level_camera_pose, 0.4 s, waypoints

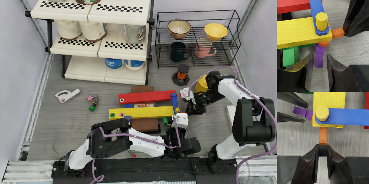R 224 874 432, -70 71 -7, -9 1 100, 14. L 159 883 382, 14 26 95, 99 -1 -14, 25. Camera 953, -1 85 53, 100 1 0
R556718358430571493491501600014 L540721345514526595599499486025

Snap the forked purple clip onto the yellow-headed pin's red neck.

R556718359430571494491499600001
